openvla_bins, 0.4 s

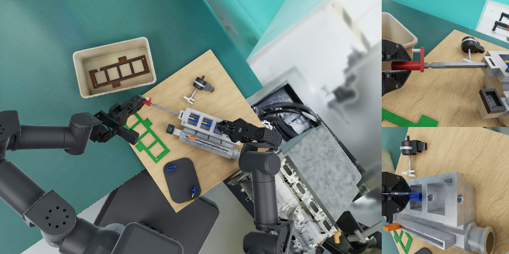R 114 3 1400, -55 -16 82, -34 94 -5, 4. L -194 -103 1443, 55 -48 69, -24 70 68, 16. Camera 1532, 0 -5 -100

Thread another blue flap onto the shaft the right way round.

128 128 132 128 129 128 0 128 128 128 128 128 128 0
